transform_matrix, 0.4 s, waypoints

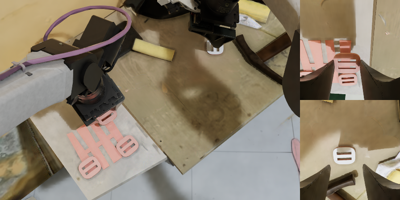R 467 -71 50, 2 34 -94, 100 -3 1, 54. L 278 168 48, 26 17 -95, 61 -79 2, 41. Camera 7 -3 708, 41 10 -91, 4 -99 -9
right matrix: 0.021 1.000 0.016 0.467 0.940 -0.026 0.339 -0.071 0.339 0.008 -0.941 0.050; gripper: 0.054
left matrix: 0.747 0.611 0.262 0.278 0.586 -0.792 0.173 0.168 0.313 0.024 -0.949 0.048; gripper: 0.041

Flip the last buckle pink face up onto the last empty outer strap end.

right matrix: 0.021 1.000 -0.008 0.461 0.943 -0.017 0.333 -0.072 0.333 -0.014 -0.943 0.040
left matrix: 0.750 0.610 0.255 0.276 0.572 -0.792 0.215 0.170 0.333 -0.016 -0.943 0.042; gripper: 0.035
